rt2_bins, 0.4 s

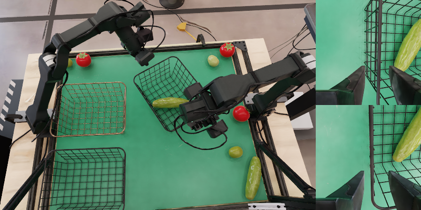R -41 -174 165, 18 8 -98, 88 43 20, 26. L 203 14 154, -23 -38 -90, -81 -44 39, 25. Camera -278 -10 867, 37 -2 -93, -8 -100 -1

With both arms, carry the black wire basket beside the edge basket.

0 124 124 128 128 124 134 178 128 126 126 128 128 128 179
